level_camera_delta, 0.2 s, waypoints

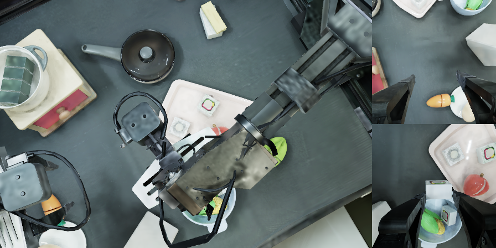R -17 598 42, -10 96 26, 79 -8 61, 36. L -207 544 -8, 49 84 22, 40 0 -92, 59. Camera 723, 0 98 17, 100 0 0

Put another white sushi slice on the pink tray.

R500506530500488500464 L500500500500500500500
